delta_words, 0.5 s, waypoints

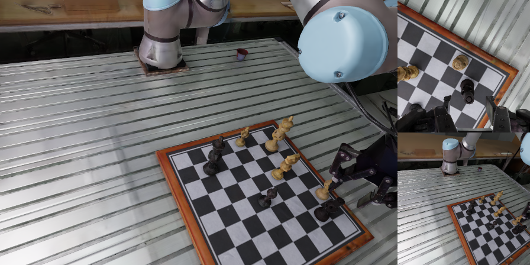R 353 379 217, 0 100 0, 82 0 -57, 51. Camera 500, 12 74 66, 99 -16 0

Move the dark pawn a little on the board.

R left 128 down 2 away 22 tipaway 0 open 1
